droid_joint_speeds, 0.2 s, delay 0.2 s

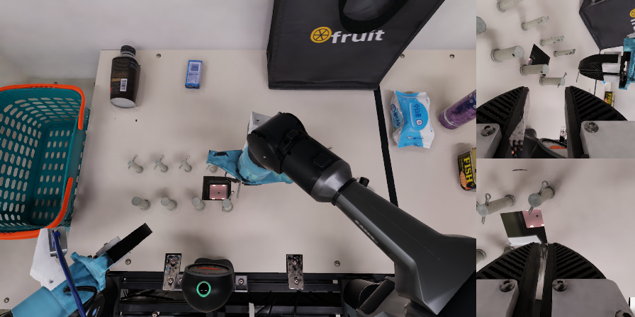R joints 41 98 -74 9 63 49, 242 -25 97, 1 20 -98, -18 -96 -20, 7. L joints -15 9 -17 -29 52 -38, 122 162 155, 64 -55 -54, 20 -56 81, 32. Camera 107 -24 691, 29 1 -96, 1 -100 -1

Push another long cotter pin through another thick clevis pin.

[0.21, 0.19, -0.27, -0.11, -0.02, 0.62, 0.96, 0.00, 0.00, 0.00, 0.00, 0.00, 0.00, 0.65]
